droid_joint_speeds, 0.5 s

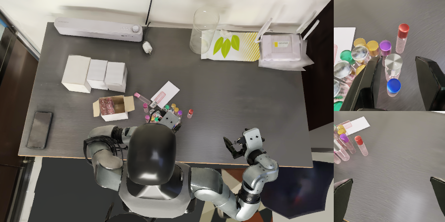R joints 10 -38 -66 -49 16 74 85, 174 -265 187, 71 38 -59, 42 -90 -8, 82. L joints -55 36 -62 -41 -86 34 66, 230 -52 115, 64 -54 -54, -64 -77 2, 35. Camera -27 -22 1052, 30 1 -95, 8 -100 1

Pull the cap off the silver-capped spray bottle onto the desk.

[0.00, 0.00, 0.00, 0.00, 0.00, 0.00, 0.00, 0.00, 0.06, -0.16, -0.12, 0.30, 0.23, -0.11, -0.07, 0.58]
